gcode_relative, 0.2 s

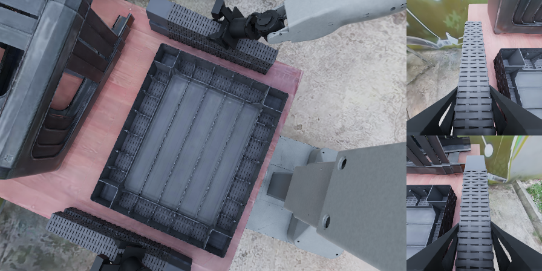R 511 -381 117, 78 -4 -62, -5 -100 -1, 57. L 571 340 121, 74 -6 -67, -8 -100 0, 56. Camera 397 37 967, 4 -11 -99, -95 -32 -1

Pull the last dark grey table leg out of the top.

T1 G91 G1 X0.6 Y-2.0 Z-6.6 A-0.2 B0.5 C-0.3 S39.8
T2 G91 G1 X-0.2 Y1.6 Z-6.1 A0.4 B1.1 C0.1 S39.6
